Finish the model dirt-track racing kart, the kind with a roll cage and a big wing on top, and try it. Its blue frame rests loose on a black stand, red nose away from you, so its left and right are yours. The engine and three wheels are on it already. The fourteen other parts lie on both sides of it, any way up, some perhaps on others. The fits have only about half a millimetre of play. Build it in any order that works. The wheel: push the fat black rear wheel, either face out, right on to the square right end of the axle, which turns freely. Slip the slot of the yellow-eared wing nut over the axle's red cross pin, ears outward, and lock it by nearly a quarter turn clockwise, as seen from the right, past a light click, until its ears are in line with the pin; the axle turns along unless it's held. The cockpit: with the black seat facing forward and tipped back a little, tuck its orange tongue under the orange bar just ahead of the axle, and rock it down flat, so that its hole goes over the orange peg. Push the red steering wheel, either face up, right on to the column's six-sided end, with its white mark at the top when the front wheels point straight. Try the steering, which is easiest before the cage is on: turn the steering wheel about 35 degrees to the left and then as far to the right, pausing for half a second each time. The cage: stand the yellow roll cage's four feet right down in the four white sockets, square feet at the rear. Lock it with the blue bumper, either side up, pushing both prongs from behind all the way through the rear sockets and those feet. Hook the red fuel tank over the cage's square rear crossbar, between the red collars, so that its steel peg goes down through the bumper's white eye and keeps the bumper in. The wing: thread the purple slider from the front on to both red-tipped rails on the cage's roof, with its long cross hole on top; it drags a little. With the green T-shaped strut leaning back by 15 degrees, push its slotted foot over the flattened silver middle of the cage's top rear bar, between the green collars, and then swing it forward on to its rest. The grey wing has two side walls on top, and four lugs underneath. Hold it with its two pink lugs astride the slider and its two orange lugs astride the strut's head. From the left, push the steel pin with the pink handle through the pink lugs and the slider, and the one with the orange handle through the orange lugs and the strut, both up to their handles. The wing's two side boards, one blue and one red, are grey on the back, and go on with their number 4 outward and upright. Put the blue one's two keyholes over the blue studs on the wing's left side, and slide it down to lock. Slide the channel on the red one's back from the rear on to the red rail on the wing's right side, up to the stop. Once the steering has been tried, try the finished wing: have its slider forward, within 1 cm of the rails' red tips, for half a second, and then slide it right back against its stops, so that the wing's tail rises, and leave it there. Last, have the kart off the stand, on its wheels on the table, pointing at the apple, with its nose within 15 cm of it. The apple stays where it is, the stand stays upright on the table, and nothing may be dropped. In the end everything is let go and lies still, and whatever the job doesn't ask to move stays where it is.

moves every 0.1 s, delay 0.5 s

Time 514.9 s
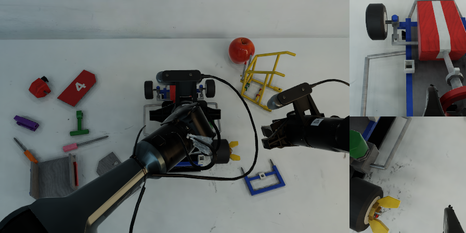C557 R552641332467580550589509545025 L504638344497577564600501503043

R480505511488505522500
R479504512489504523500
R479503513490504523500
R479501515491504523500
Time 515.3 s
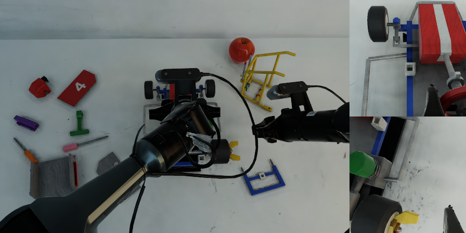C557 R547645334454579540588534534025 L503638344497576565600500505043

R480500515493504522500
R482499514495503520500
R485498512497502517500
R487497511498502514500
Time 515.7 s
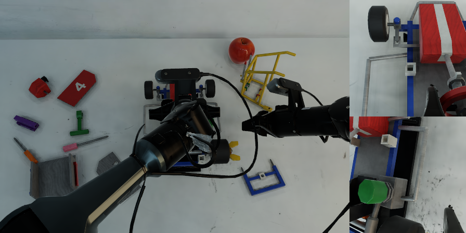C557 R542649338439572533579557520025 L503638344497576564600500505043

R489497510499501512500
R490497509500501510500
R491497508501501510500
R491497508501501509500
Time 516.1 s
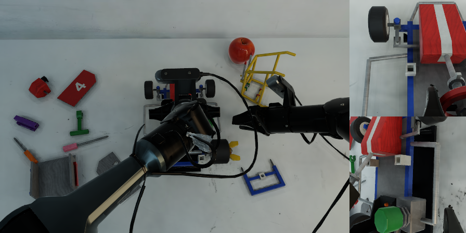C557 R537651343427561532566575508025 L503638345497576565600500505043

R491496507501500509500
R493496505501499506500
R494495502502499504500
R496495501502498503500
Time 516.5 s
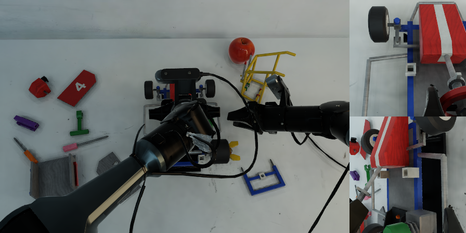C557 R534652345422553533557582503025 L503638345497576565600500505043

R496495501502498502500
R496495500502498502500
R496495500502498502500
R497496500502498502500
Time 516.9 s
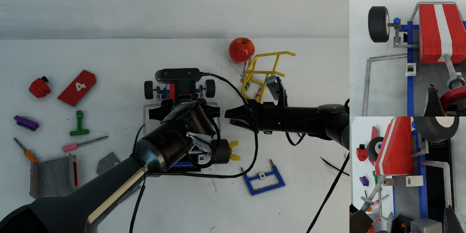C557 R533653347420549534552586500025 L503638345497576565600500505043

R497497500
hold
hold
hold
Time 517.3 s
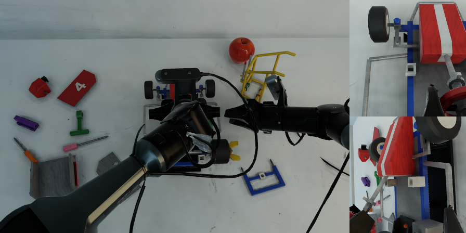C557 R533652347419548534551586501025 L503638345497576565600500505043

hold
R494503503 L500501500
R490506505 L500501501
R488507506 L500501502
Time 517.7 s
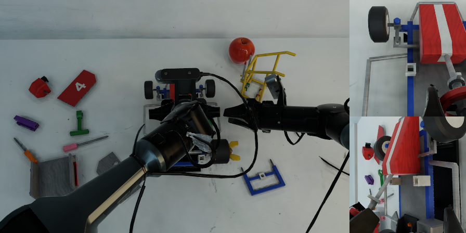C557 R532651347418546534550587503025 L503638345497576565600500505043

R488507506 L500502502
R491506506 L499501502
R493505506 L499501501
R494505505
R494505505
R494506505
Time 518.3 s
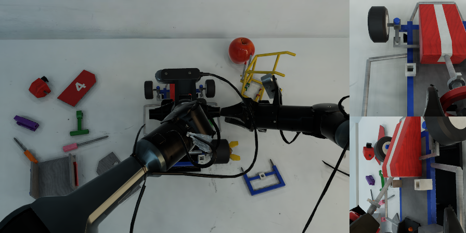C557 R529653349417545533549587503025 L503638345497576565600500505043

R496505504
R498503503
R500502502
R500501502
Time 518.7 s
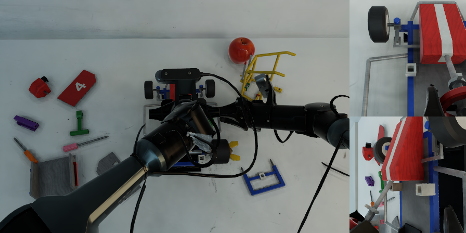C557 R527654350417545533549587503025 L503638345497576564600501505043

R500501502
R501502502
R501501502
hold
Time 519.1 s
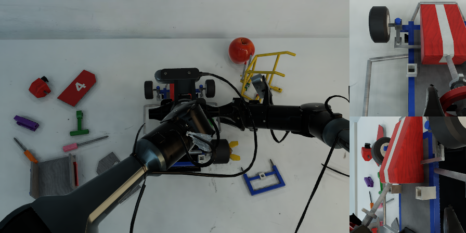C557 R525655350417545533549587503025 L503638345496576565600500505043

hold
hold
hold
R499500500500500500475
R499500500500500500475
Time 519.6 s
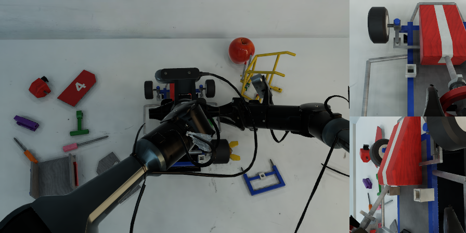C557 R525655351418546534550587503025 L503638345497576565600500505043

R500500500500500500490
R501501499500500500495
R501501500500500500495
R500501499500500500495
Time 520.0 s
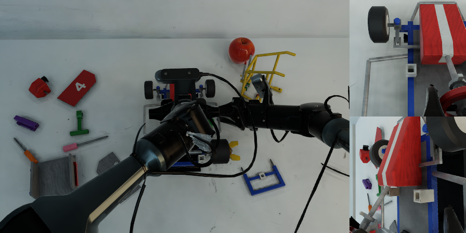C557 R525655351418546534550587503018 L503639345497576565600500505043

L501499501
hold
hold
hold
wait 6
